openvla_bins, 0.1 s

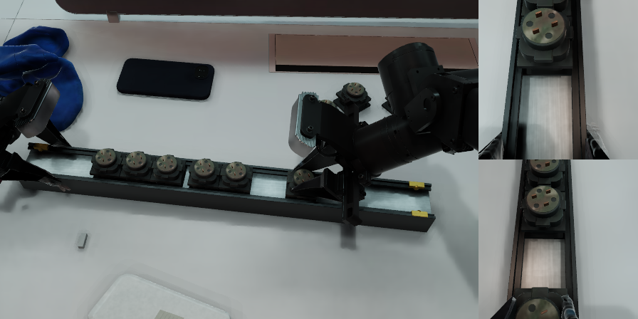R 82 25 640, -71 33 62, 14 -80 59, 33. L -252 2 682, 70 49 52, -12 80 -59, 54. Camera 593, 0 -58 -81

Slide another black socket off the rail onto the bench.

148 131 126 128 128 128 48 128 128 128 128 128 128 37
